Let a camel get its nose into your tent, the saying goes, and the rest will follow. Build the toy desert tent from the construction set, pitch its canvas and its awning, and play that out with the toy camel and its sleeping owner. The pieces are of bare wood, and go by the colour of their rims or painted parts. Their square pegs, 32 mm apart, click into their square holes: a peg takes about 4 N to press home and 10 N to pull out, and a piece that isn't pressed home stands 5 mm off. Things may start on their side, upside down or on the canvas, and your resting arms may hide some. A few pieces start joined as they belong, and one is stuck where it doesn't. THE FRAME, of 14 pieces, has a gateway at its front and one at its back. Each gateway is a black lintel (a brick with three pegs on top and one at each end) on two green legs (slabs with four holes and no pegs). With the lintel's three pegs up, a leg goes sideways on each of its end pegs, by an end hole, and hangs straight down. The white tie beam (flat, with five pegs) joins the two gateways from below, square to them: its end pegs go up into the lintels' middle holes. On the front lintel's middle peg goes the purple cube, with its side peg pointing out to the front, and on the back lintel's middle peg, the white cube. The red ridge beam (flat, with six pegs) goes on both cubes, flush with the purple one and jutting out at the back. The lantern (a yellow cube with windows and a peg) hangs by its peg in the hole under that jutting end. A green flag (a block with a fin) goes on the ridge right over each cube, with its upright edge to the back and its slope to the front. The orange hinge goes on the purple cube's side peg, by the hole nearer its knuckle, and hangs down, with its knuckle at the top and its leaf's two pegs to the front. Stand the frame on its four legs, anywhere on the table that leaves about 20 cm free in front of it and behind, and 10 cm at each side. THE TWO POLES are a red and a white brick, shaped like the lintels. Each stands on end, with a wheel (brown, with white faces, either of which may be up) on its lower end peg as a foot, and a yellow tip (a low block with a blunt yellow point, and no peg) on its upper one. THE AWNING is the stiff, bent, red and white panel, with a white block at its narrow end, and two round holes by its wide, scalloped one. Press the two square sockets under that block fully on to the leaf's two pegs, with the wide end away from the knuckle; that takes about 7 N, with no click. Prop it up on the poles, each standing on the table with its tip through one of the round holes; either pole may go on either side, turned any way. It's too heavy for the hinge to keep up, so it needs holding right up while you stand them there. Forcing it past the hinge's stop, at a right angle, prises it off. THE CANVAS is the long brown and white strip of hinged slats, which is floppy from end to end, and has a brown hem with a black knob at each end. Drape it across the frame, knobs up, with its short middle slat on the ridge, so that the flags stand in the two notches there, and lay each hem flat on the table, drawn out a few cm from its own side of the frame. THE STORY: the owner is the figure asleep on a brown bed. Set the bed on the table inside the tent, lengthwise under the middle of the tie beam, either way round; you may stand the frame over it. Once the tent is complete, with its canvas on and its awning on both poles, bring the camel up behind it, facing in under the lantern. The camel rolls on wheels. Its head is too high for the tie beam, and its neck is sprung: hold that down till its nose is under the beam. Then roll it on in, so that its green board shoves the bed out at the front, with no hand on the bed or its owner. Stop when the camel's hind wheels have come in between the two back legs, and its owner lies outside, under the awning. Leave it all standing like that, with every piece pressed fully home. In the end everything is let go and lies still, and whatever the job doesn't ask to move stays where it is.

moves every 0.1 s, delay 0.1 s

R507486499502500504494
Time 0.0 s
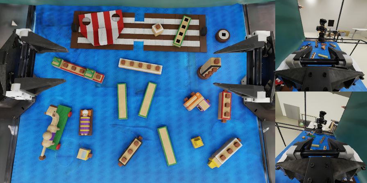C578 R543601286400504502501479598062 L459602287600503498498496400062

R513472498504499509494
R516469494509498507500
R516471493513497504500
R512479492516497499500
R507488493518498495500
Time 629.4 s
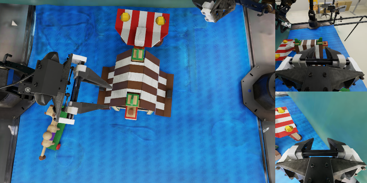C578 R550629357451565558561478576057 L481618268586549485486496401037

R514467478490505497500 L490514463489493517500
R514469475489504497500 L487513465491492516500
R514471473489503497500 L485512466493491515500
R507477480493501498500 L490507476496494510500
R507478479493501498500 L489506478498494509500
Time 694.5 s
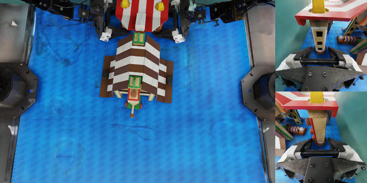C578 R518667351410543501500499600062 L488667352591540499499498400062

R526493499 L474495503
R527493499 L473495501
R527490497 L472492501
R528486497 L473488501
R529481489501498502468 L472480500501497501460
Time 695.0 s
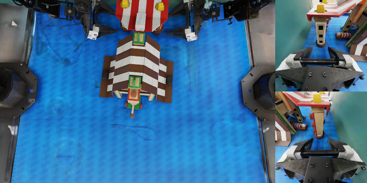C578 R529664352409542501500498600062 L477664352592540499500499400062

R530479482500497503468 L471473500502494501460
R523483483500498503480 L478478501502495501460
R522484479500498504500 L481480497501493502480
R523483474500498505500 L480478494501491503493
R524481474500498506500 L481476492501491503500
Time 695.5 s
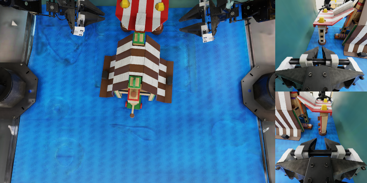C578 R540657345407538499498497600030 L467653351591541509508503400008

R524481474500498506500 L481476488501489504500
R524482473500499506500 L481476483500488505500
R517488479500499504500 L487483485500491504500
R513491483500500503500 L491485480499492503500
R512492483499500503500 L491485475498490504500
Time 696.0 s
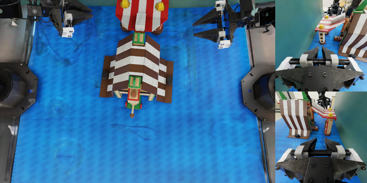C578 R549650337405531499498496600030 L460642345586545523523505403008

R510494486 L493489478498492503500
R506498491 L495491475498493502500
R503501493 L494492471496491502500
R501502495 L496494476496493502500
R501502495 L498495473496495501500
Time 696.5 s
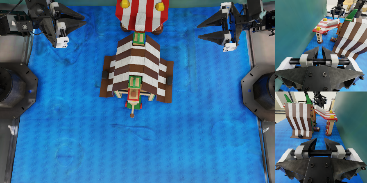C578 R551648335404529499498496600030 L458634333583547531534503406008

R501501496 L498496470495494500500
R501501496 L500499475496497501500
R501501496 L502500473494497501500
R501502496 L501500472492496501500
R501502495 L505498463492498501500
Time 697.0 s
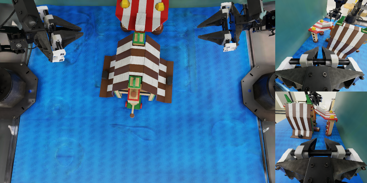C578 R551648335404529499498496600030 L458631321582547534540495409008

R501502496 L508497462491499501500
R501502497 L509502463490498504500
R501501497 L511505463491498506500
R500501497 L514503463493497507500
R501501497 L516502462494496507500
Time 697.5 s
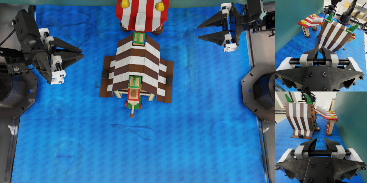C578 R551648334404529499498496600030 L460632302579555527543483411008

R501501497 L513501475497497505500
R501501497 L513501475499496506500
R501501497 L515503472500494507500
R500501497 L515503471501496506500
R500502498 L516504470503494506500
